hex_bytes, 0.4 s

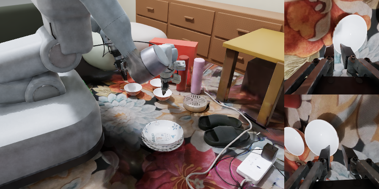R 123 671 1102, 1 93 38, -1 38 -93, 25. L -102 669 1258, 28 93 -24, 70 -37 -61, 14. Camera 758, 0 53 85, 100 0 0

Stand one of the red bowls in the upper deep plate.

7F782D908800800800BF5804801800800800800DCA
